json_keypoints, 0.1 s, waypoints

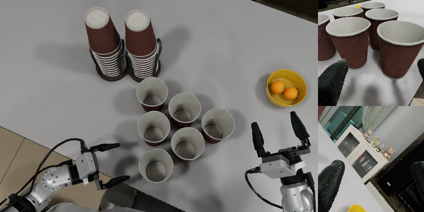R 351 -167 279, 77 61 19, 34 -65 68, 78. L 169 133 108, 65 -74 -18, -75 -66 0, 78. Camera 67 -16 961, 31 13 -94, 38 -92 0
{"right": {"points": [258.6, -239.9, 255.9, 334.3, -135.2, 245.8, 367.4, -198.2, 312.5]}, "left": {"points": [91.6, 222.2, 129.7, 132.3, 101.1, 108.2, 205.9, 165.1, 107.9]}}

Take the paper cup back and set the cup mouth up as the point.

{"done": true}
